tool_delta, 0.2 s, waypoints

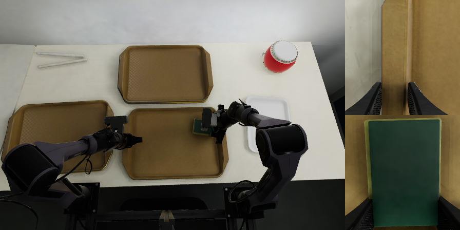R 195 919 297, -24 97 5, 12 -3 99, 57. L -171 904 235, 8 96 25, 99 -10 4, 27. Camera 942, 2 93 36, 100 -2 0

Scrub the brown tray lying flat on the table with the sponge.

R493451503503500500459 L499499502500499500473
